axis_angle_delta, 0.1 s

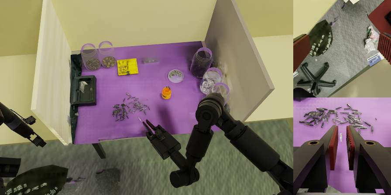R 455 -25 58, 82 42 -39, 46 -89 0, 11. L 379 452 187, 2 -4 -100, -69 -72 2, 86. Camera -13 23 1155, 49 -5 -87, -10 -100 0

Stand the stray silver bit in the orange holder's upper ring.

right position: 1.8 1.2 -1.8; rotation: -0.35 0.86 -0.38 0.2; gripper: 1.2
